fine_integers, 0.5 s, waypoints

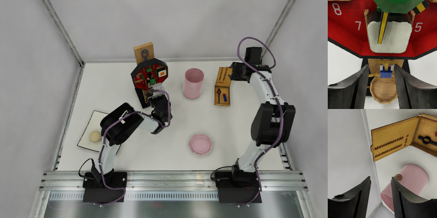R 491 -316 196, 64 -8 -76, -76 9 -65, 31. L 416 92 133, 92 40 0, 40 -92 2, 40. Camera -160 2 970, 49 3 -87, 0 -100 -3
49092,-31596,19569,-17114,19356,-7146,3054,41566,9172,13304,-19930,-4372,-20060,4045

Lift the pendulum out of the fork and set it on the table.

49176,-31580,20000,-17120,19226,-7227,3027,41925,8705,11532,-20208,-3646,-19957,3986
